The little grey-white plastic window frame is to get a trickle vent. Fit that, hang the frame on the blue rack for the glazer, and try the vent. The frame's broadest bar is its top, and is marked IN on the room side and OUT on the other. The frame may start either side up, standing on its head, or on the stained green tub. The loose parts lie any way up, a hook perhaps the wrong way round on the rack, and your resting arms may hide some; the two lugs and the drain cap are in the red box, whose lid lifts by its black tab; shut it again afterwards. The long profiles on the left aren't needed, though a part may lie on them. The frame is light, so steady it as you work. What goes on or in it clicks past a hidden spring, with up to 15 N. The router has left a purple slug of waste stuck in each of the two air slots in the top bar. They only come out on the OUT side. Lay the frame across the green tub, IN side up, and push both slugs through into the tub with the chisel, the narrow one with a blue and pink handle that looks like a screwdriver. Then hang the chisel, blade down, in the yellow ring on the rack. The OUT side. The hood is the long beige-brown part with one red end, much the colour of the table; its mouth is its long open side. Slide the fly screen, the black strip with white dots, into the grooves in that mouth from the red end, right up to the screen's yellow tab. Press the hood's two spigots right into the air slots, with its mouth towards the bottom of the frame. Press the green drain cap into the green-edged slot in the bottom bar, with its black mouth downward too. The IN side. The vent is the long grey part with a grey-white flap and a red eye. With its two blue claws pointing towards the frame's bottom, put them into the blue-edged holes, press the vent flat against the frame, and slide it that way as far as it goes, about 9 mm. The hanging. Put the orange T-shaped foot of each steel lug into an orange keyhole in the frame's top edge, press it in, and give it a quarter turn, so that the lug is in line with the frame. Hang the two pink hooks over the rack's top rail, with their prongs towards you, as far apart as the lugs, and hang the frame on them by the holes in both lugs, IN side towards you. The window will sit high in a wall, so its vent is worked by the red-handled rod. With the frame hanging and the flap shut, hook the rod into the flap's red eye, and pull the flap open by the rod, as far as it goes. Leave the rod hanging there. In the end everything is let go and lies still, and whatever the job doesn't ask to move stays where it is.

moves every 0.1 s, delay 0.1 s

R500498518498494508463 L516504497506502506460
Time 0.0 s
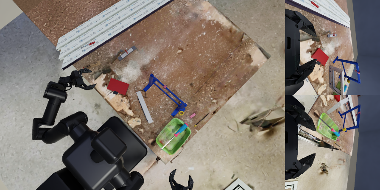C579 R579836190532559574592500460095e479812135 L426835349575557532538502407095e356803247

R500496537497488516463 L532508495513505512460
R503490560495480522468 L555510486521512514464
R503490570494477528482 L566512482527516514479
R504489574490484527495 L568512475527518510493e485483513
R504492572487493525500 L562511472526518506500e486485518
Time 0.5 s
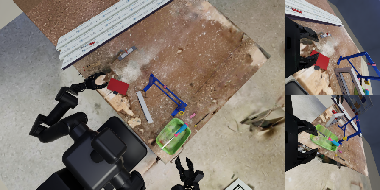C579 R576836214487568572591537481059e516805132 L446838348568559545520543412055e353800249

R505490560487498516500 L548511471523516503500
R509489547486501507500 L538510472520514501500
R510492534482504504500e562421524 L530509473520513499500
R510492530479505503500e558422533 L528505470520514496500
R515490520480507501500e547431533 L523504467520516494500
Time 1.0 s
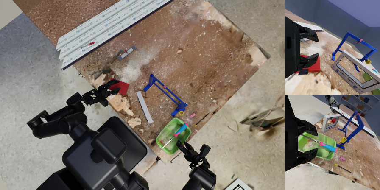C579 R574837237467575558582553478058e549788147 L469839336579538548499579439054e349796256

R520488512482508499500e535443530 L520502466520518492500
R521490506485510500500e524460525 L519501466518523490500
R518494505490509500500e514478520 L522499467517528489500
R509502505494509502500 L523497474516530490500
R501509506495510505500 L524497478514530491500
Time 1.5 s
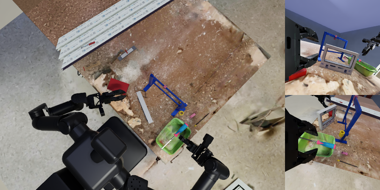C579 R578836242471585543576548457058e562771158 L481837317598507519498596471054e350795272

R500515504494512507500 L528495481513533492500
R499516505493514508500e503495505 L532494481513535493500
R500511502495508505500e502492502 L535493487513534495500
R503504497498502500500 L536492489511534497500
R503497500 L531491495509526497500
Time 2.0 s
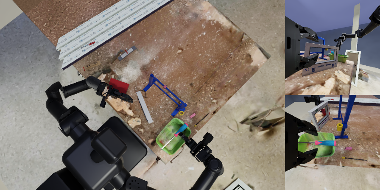C579 R577842245469586540562551440058e563770161 L494837304591498458498600492054e369801303

L527490499507519497500
L516492501504509498500
L507494504
hold
hold
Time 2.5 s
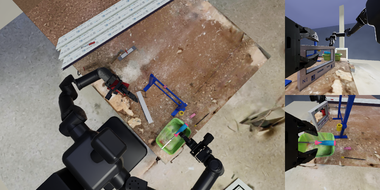C579 R578842244470586541563550440058e563769161 L502834303579500439500600500054e388804314

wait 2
R497512505500500500486 L510500491500500500486
R494524510500501500486 L520500483500500501486
R489527511499500501489 L523498478500501500489
R489524510499499501495 L521498481500501499495
R491518508 L515498487
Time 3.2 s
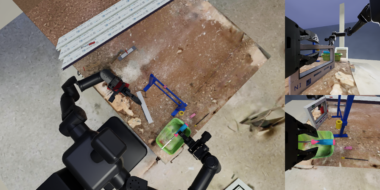C579 R576849248471586541562550440045e563772162 L509835297579502439498600500041e391807313

R493513505 L510498491
R496507502500500501460 L505498496500500500460
R497503501500500501460 L503498498500500500460
R499501500500500500466e501496499 L501498499500500500470
R499501500500500500475e501496499 L501500499500500500479
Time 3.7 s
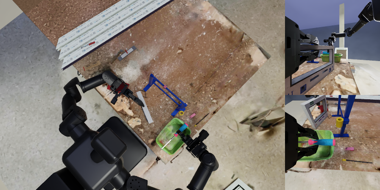C579 R574853250470586541562550440026e562774163 L512834294579501439499600500022e393809312

R500501499500500500475 L501500499500500500479
R500501499500500500475 L501500499500500500479
hold
hold
hold
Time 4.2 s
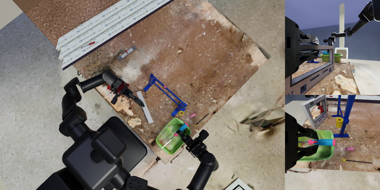C579 R574853250470586541562550440026e563773163 L513834294579501439499600500022e393809312

hold
R499487500
R499472500
R499460505504498500490
R498459508506497499490
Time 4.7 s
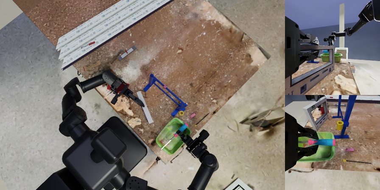C579 R573847249469586540562550440026e563771162 L513834294579501439499600500022e393809312

R493448513510495498490 L500488500
R490437515513493498490 L500475500
R488429517515493498490 L501468500495500501490
R487427518516492497490 L504469499491499503490
R484426517518491498490 L507473496487499505490
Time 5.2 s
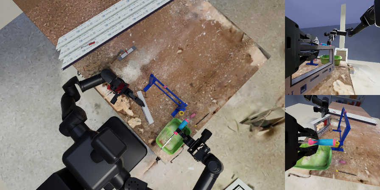C579 R568820255466578552569559457026e563764158 L513826293579501439495600495022e391807313

R483426517519491498490 L509474494483499506490
R484430514519490498490 L509478493483499508490
R482432513519490499490 L509480493484499508490
R482442512519491499490e498493494 L511482492485499509490
R481452509519491500490e497495491 L513485491486499510490
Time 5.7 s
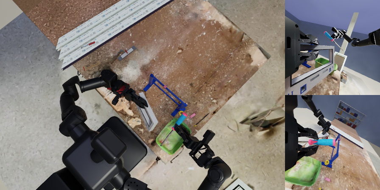C579 R559786263456559568574567490026e563760155 L518816290581496442481592466022e391806314

R482462504518491500490 L515487490486499510490
R481470502519491501490 L517489490486498511490
R484481500515493502490 L521492490487498510490
R488490497510495502490 L522494489488498508490
R489494496511495502490 L534496487483495512490
